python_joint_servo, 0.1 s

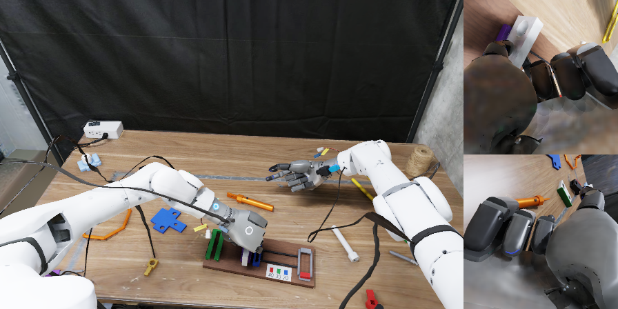R joints 5 -14 -34 -20 13 -30 60, 647 -59 125, -40 91 -12, -35 -3 94, 59, tips -79 -130 231, -76 -199 232, -31 -138 134, -12 -143 127, 7 -146 125. L joints 4 48 69 -102 94 -51 21, 436 15 57, 49 -8 -87, -16 -99 0, 13, tips -48 160 217, -49 181 218, -18 147 127, 0 152 117, 17 159 112. Camera -65 50 836, 75 2 -66, 4 -100 1
right.servo_j([0.081, -0.236, -0.587, -0.351, 0.222, -0.532, 1.050])
right.gripper.move(0.059)
right.move_thumb(-0.079, -0.130, 0.231)
right.move_index(-0.076, -0.199, 0.232)
right.move_middle(-0.031, -0.138, 0.134)
right.move_ring(-0.012, -0.143, 0.127)
right.move_little(0.007, -0.146, 0.125)
left.servo_j([0.068, 0.837, 1.203, -1.787, 1.632, -0.898, 0.374])
left.gripper.move(0.013)
left.move_thumb(-0.048, 0.160, 0.217)
left.move_index(-0.049, 0.181, 0.218)
left.move_middle(-0.018, 0.147, 0.127)
left.move_ring(0.000, 0.152, 0.117)
left.move_little(0.017, 0.159, 0.112)

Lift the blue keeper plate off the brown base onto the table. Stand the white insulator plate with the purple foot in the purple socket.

right.gripper.move(0.061)
right.move_thumb(-0.078, -0.130, 0.231)
right.move_index(-0.075, -0.199, 0.232)
left.servo_j([0.068, 0.836, 1.203, -1.784, 1.633, -0.898, 0.377])
left.gripper.move(0.021)
left.move_thumb(-0.048, 0.159, 0.217)
